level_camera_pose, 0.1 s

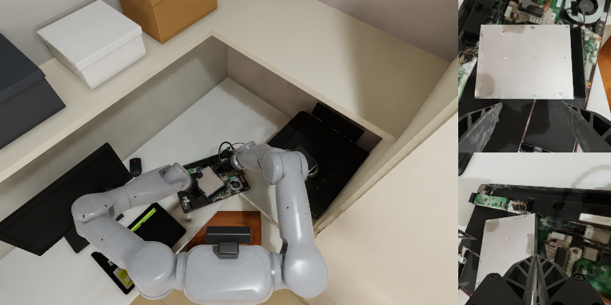R -33 1196 597, -52 84 12, 72 36 60, 0. L -132 1208 509, 27 94 22, 65 0 -76, 69. Camera 1260, 1 86 51, 100 -1 0
R492799399448584512572536560000 L467802377527594522565500424069

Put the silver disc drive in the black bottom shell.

R492800399448584512572536560000 L467803378526594523564501423068
